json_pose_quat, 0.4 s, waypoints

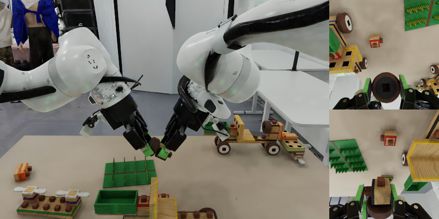R 476 -25 171, 1 49 -87, -100 1 0, 43. L 470 13 180, 0 -50 -86, 100 0 0, 51. Camera -138 -20 528, 93 -1 -36, -1 -100 0
{"right": {"position": [0.476, -0.025, 0.171], "rotation": [0.181, -0.682, 0.686, 0.176], "gripper": 0.043}, "left": {"position": [0.470, 0.013, 0.180], "rotation": [0.184, 0.682, 0.684, -0.185], "gripper": 0.051}}

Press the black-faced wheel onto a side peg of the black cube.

{"right": {"position": [0.473, -0.017, 0.177], "rotation": [0.184, -0.683, 0.683, 0.182], "gripper": 0.003}, "left": {"position": [0.470, -0.001, 0.172], "rotation": [0.185, 0.682, 0.683, -0.186], "gripper": 0.011}}
